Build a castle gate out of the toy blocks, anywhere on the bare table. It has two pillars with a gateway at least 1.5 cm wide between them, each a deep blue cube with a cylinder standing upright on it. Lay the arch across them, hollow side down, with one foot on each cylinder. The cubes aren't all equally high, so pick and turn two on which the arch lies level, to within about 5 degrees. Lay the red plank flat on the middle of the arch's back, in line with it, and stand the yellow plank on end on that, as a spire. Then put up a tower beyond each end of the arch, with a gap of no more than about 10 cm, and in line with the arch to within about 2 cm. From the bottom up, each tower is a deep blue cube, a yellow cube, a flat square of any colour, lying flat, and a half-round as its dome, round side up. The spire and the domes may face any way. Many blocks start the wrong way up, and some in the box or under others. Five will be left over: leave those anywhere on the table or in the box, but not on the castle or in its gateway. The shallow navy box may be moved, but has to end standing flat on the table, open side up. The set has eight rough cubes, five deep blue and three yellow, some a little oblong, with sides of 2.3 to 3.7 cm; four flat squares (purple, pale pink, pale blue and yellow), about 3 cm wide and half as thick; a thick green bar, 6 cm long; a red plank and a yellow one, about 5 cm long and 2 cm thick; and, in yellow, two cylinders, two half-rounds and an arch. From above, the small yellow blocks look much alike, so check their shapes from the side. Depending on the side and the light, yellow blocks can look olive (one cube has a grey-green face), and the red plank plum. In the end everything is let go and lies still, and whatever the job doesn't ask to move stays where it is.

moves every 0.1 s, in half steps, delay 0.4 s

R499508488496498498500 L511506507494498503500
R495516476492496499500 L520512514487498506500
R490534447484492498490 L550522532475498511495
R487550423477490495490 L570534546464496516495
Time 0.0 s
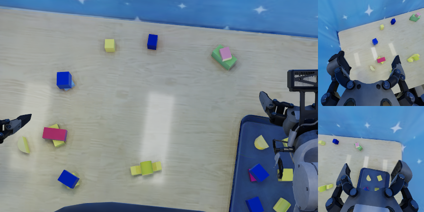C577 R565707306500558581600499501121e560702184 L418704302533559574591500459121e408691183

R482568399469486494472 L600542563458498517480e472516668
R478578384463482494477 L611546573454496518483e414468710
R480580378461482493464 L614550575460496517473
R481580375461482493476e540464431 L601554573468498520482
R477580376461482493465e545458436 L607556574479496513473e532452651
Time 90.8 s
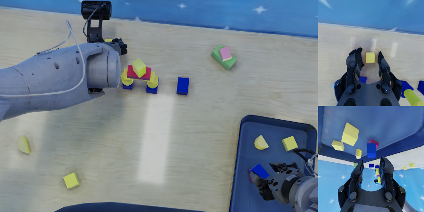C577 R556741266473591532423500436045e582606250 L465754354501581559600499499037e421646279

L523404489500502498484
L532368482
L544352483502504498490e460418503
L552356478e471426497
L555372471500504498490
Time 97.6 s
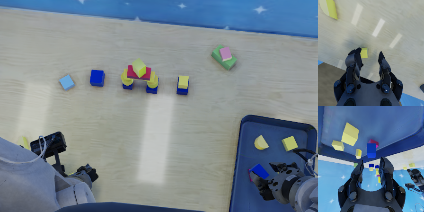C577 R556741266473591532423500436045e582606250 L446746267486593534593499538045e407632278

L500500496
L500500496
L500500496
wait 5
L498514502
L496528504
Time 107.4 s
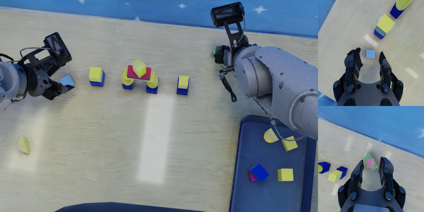C577 R539743344486582555597499526045e581644255 L439748327550581530551500414050e397625274

R496502500500500500468
R498502500500500500475
R498502500500500500485
R496500500500498500486
R496500498500498500486
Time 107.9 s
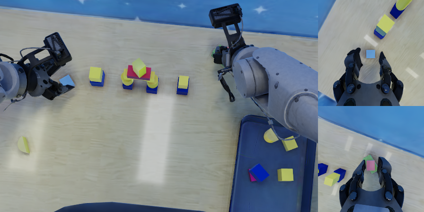C577 R539746345486582555597500526029e579646256 L439748327550581530551500414050e397625274

R498500498500500500486
R500500500
hold
R487478491500506500490
R474456481500512500490
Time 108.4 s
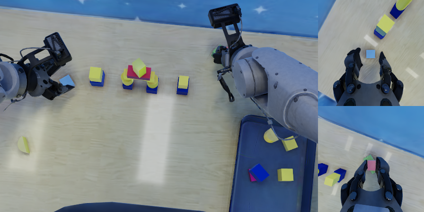C577 R539746345485582555597500526023e579646256 L439748327550581530551500414050e397625274

R437432461502522502490
R415420444502534502490
R389444431500536504490e482524504
R387472431502536504490e448522520
R411508442499524506490
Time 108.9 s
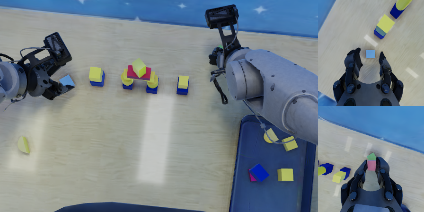C577 R536741341491582556598498518023e579644256 L439748327550581530551500414050e397625274

R441518463500512500490
R478510488502506498490
R492500499
R503496506
R502498504
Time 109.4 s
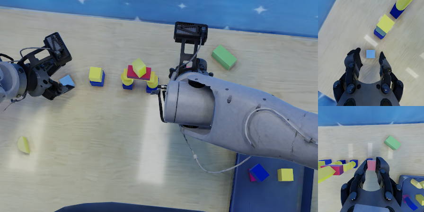C577 R515734327506582557599501488023e573644259 L439748327550581530551500414050e397625274

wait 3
R500508500
R498518498
R498524496500498500490
R498522496e483486508
R500516496e479478511
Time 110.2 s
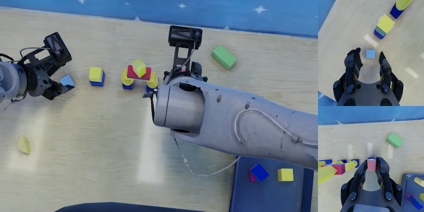C577 R513735326508582557599500487023e569643260 L439748327550581530551500414050e397625274

R500506502
R500504502
R500504500
R500504500500500500518e481474508
R498504498500500500518e477468509
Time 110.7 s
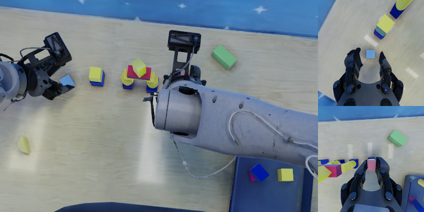C577 R512739325507582557599500487023e566642261 L439748327550581530551500414050e397625274

R502498502502498498514
hold
hold
R500504496
hold
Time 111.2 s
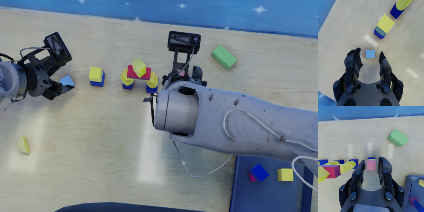C577 R512740325507581558599500487038e563639262 L439748327550581530551500414050e397625274

hold
hold
hold
hold
hold
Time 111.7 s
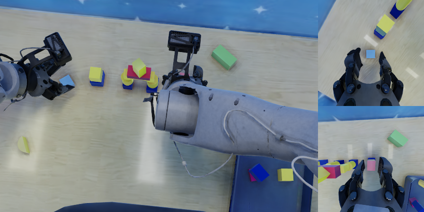C577 R513740325507581558599500487040e563639262 L439748327550581530551500414050e397625275

hold
R500490498 L504512504
R502482496 L507522505
R507470491496488500500 L508528503
R513462488494480501500e510424499 L508526501
R527464487492464499500e515408494 L506522501
R533472486489448495500 L506518501
R544480483487440493500 L504512500500500500489
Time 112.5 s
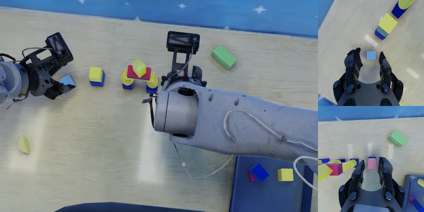C577 R512738324506582557599500490040e563636262 L439751328550581530551501414050e398627275

R550482484487438491500 L504506500500500500489
R552484482487436489500 L502502500500500500467
R548484482487436489500e528470483 L502502502500500500473
R551484486488436487500e527484487 L502502500500500500483
R549486486490438487500 L502500500500500500483
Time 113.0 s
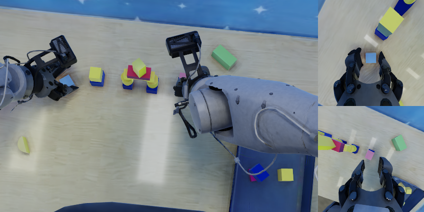C577 R516732319483587546594501533040e568618260 L440755328550581530551501414043e400631276

R547492486492438485500 L506468499498490500483
R545496485492436483500 L512438501498482500490
R540502483494434483500 L529396509502462498490e450422472
R539504485498434482500e502510502 L539376509502446498490e441420461
R538506483500434482500e508512501 L565392508499432494490
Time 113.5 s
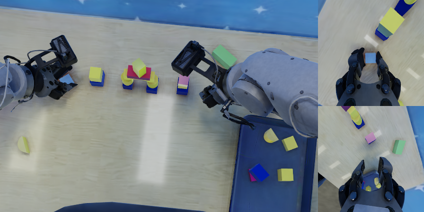C577 R526729313471594520558501582040e572611257 L440754328549582531552501415031e399630275

R534508480500436484500 L572420510500422496490
R534508480502436484500 L568470498498430496490
R534508478502434484500 L566502498499442494490e529564523
R533508476504434483500 L544530495498460496490e526568519
R533508476506434485500 L530536496498476496490
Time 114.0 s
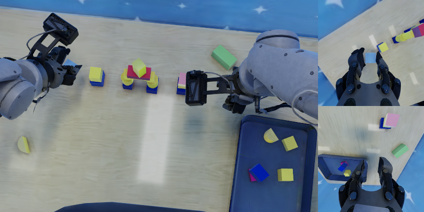C577 R536729308481598501499499600040e570611257 L447732332528582551586502450031e392617271

R533510476509434487500e515490490 L510522501500488500490
R535512476511434489500 L506508499
R535518474513434490500
R535520474513434490500
R537524471513436492500 Le513486507
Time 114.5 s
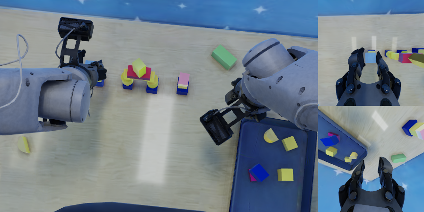C577 R544732302498600499441500580040e570609257 L457734332507582557599500487031e398626275

R537526473513434492500 Le515482506
R539528471515434494500 L498498504
R537528471516434498500e525504491
R539528469514436500500e529508491
R539528471514438502500
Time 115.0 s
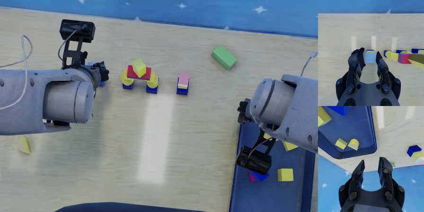C577 R553737297503599513405499531040e573606255 L458734332507582557599500488031e399627276

R535524472512444503500 Le513484505
R533522474511452505500 Le515484506
R524516481506468503500
R519512488504482502500
R506504497502492502500
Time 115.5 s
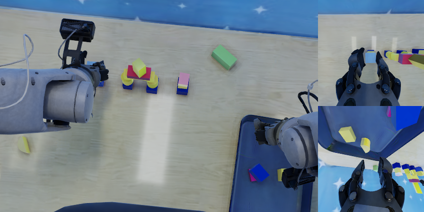C577 R561743292491596527405500470040e577607253 L457734332507582557599500488031e400626276

R504502498
hold
hold
hold
hold
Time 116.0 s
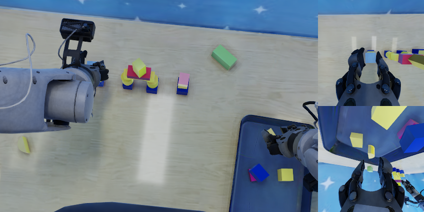C577 R565745288483594529414500450040e578609253 L457734332506581558599500488031e402624277

L500508498
L500518498
L500524496
L500524496500502500490
L500518496
L498514496
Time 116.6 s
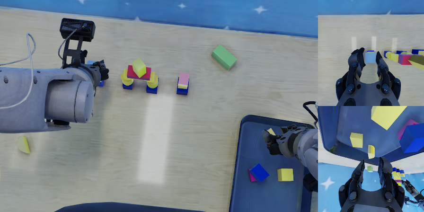C577 R565745288483594529413500450040e579609253 L458735332507581558599500488031e402624277

L500508498
L500504500
L500502500500500500516e510492503
L500502498500500500516e511492505
L500500500500502502513
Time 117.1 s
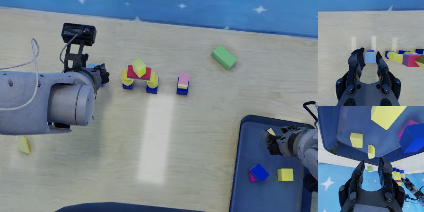C577 R565745288483594529413500450040e579609253 L457739332507581558599500488031e403627277

hold
hold
hold
hold
hold
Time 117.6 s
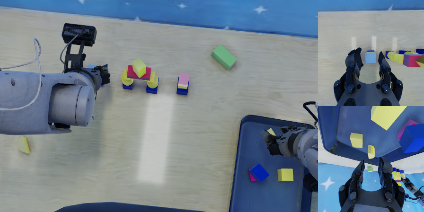C577 R565745288483594529413500450040e579609253 L457739332507581558599500487045e405626278

hold
R498516502 L498490498
R498530502 L498480496500498498500
R496536502 L490468483498486498500
R498534502 L481462472498476496500
R498526502 L473472459495460493500
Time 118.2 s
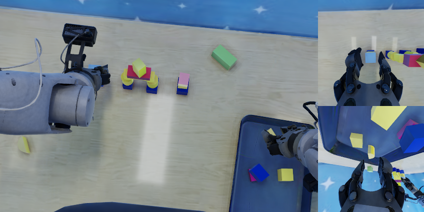C577 R565746288483594529413500450040e579610254 L457739332507581558599501487046e404626277

R498520502 L458488451493444491500
R496514502500498500488 L453504439493434489506e468540484
R498508502500498500488 L448512434491428489506e478534488
R498504502500500500471 L446516432491426491507
R498500502500500500478 L444518436491426491500
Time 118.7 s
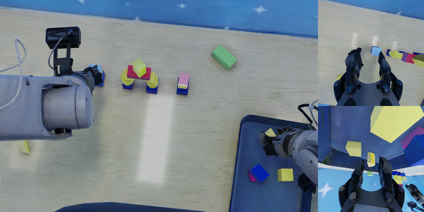C577 R564753289483594529413499450040e579616256 L451732326495582557599498511046e398626275

R492484501500506500488 L444522434491426489506
R488468501500512500488 L442520438493426491505
R474440503500528500488 L440522437491426491507
R464420504500542500490 L440526439491424491500
R448430504502554502490 L439530441493424491500
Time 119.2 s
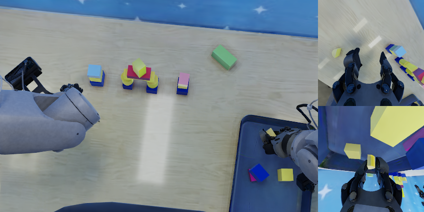C577 R564754289483594529413499451021e579617256 L436735310470587538570493571055e392634271

R442448505502562502490 L438534439493426491500e469504475
R433474498500562502490 L443532444491434493500e471500477
R434490502500562502490 L450528455493444495500
R433504496498562502490 L468522470496460496500
R435508498500564502490 L479516478498476496500
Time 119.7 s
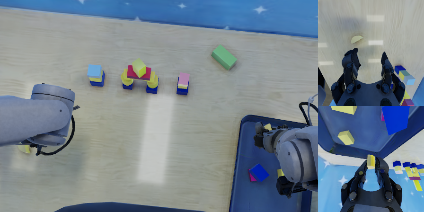C577 R558741290496594533401500487021e579607253 L421742294462592507508495600062e385638266

R434520500500564502490e481576528 L493506493500490498500
R431532498500562502490e467584530 L496502496
R439544497498554502490
R445550496498546502490
R464540500500532500490
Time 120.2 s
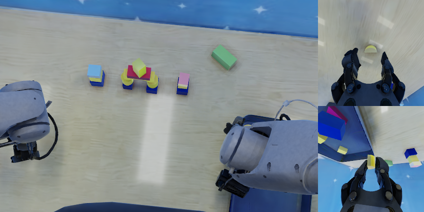C577 R544739290516594530411500546020e577616256 L413747285466594490471500596062e379638262

R474528499500518500490
R486514500500508500490 Le505492505
R492504501 Le505492505
hold
hold
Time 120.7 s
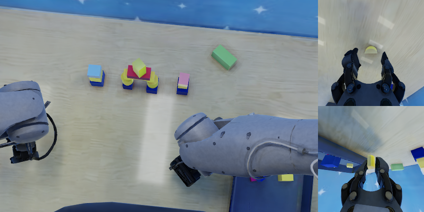C577 R533748290526594521438500579020e569632261 L412747284466594489470500595062e379638261

hold
hold
hold
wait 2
R498510498
R498520498
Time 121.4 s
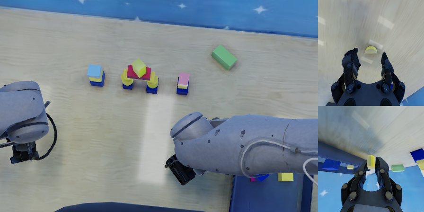C577 R532749290526594520440500580020e567634262 L412748284466594489470500595062e380638262

R498524496
R497524494
R498518496
R500514496
R502508498
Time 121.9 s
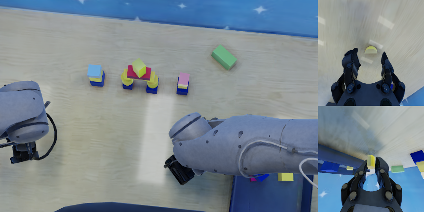C577 R532751290527594520440499580020e566635262 L412748284466594489470500595062e380637262

R502506498
R500504500498500498516
R500504498498500498516
R500502498500500500513
hold
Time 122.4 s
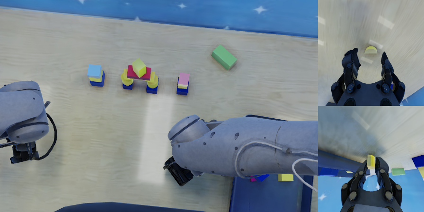C577 R531754290527594520440500580020e565637262 L412748284466594489470500595062e380637262

hold
hold
hold
R500488500500508502500 L498514500
R500476498500514502500 L496528500
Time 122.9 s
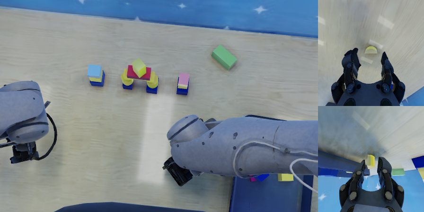C577 R531755290527594520440500580035e565637262 L412748284466594489470500595062e380638262

R496450500503532506500 L494534497
R494434499503546510500 L493532495
R495442505503560512505 L494524497
R497460506504568514505 L494520497
R499480506504572514506e535520488 L498514498500500500490
R501492506504572514500e537528486 L498508498500500500490
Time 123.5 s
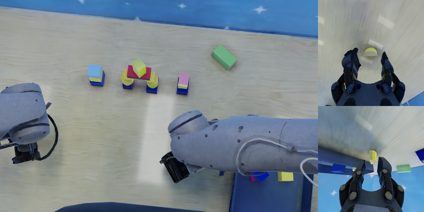C577 R531749288528595515455499589035e567636262 L412752285467594489470500595062e381639263

R502500500502574516505 L498504500500500500468
R502500502502572514500 L498502500500500500474
R504506504504572514505 L507492505500508500484
R502512502504572514500 L514484512500514500484
R502518500501564512500 L534472530500530500484
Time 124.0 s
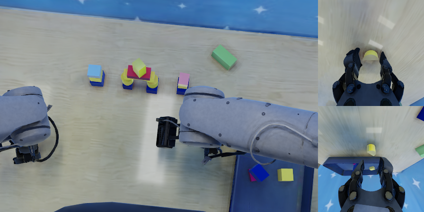C577 R531742288521598502516495599042e575636259 L411756284467594489470500595049e382641263

R500520500501556510500 L548464545500544500490
R500516500501538508500 L564474561502558500490
R500512500501524506500 L570488568502568500490
R500504502500512504500 L575498570500570500490
L575502570500568502490
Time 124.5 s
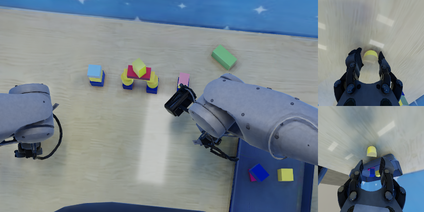C577 R532744288509599495571497570047e582642255 L415752288466594494484501599044e385640265

L566502563502558500490
L557502554502550500490e532508512
L535500538502534502490e521506508
L525502521500520500490
L509502509500510500490
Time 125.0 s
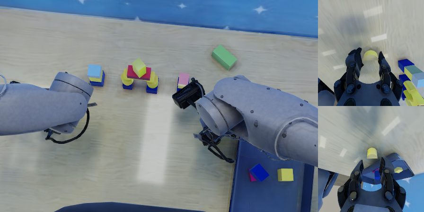C577 R532746288505600494581500559047e584645253 L433750305469594514543501590044e397639273

L501500506
hold
hold
L500508502
L500518502
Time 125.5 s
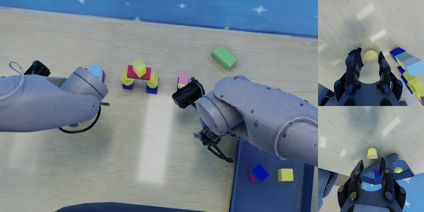C577 R532746288505600494581500559047e584645253 L441751312473594521562500579044e402640275

L500522500
L498522498
L498516498
L500510498
L500506500e513492507
L500504500e513490507
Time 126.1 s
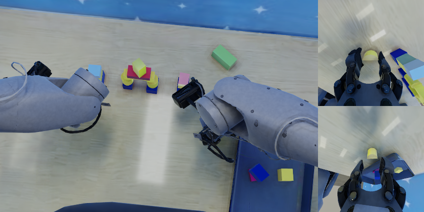C577 R532746288504600494581500559047e584645253 L441753313473594522562500578044e403641276

L498500502500500502517
L500500500500500500517
L500500500500500500514
hold
hold
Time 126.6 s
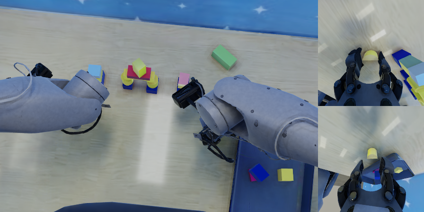C577 R532746288504600494581500559047e584645253 L440756313473594522562500578045e405641276

hold
R500516500 L502492498495500495500
R500530500 L502482498491500489500
R502536498 L504466500481500474500
R500534496498498498500 L506454499473500461500
R500526496 L499462506466498452500
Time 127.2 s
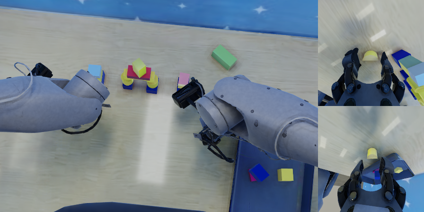C577 R532747289504600494581500559047e584645253 L441756312473594521562500578060e404640276

R498522496 L499476506459498444500e472480487
R500514498 L491488509460496450500e498494500
R500510498 L489492507460498452500
R498504498500498500472 L489496507472498465500
R498502498500498500472 L488500503479498478500
